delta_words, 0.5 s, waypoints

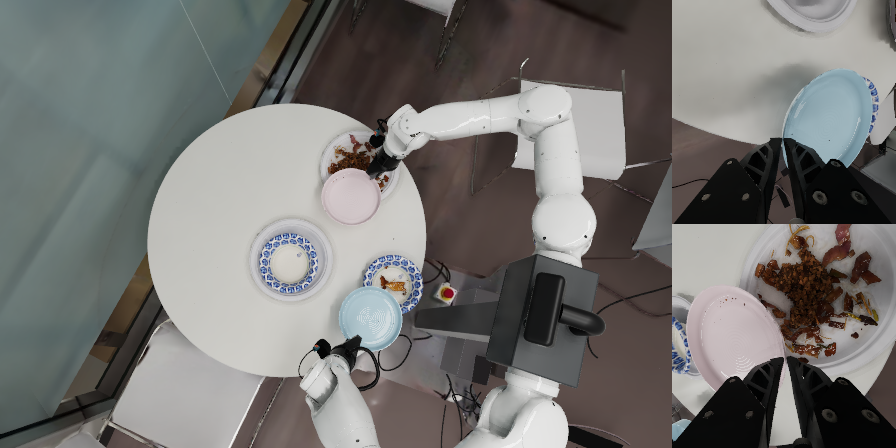R 115 1252 431, -28 94 -21, 73 35 58, 2. L 35 1250 -69, 22 93 29, 58 -36 73, 1. Camera 1346, 0 98 22, 100 0 0

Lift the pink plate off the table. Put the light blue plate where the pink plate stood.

R left 29 up 4 away 40 tipnear 1 cw 5 close 2 L left 6 down 1 away 60 ccw 1 close 1
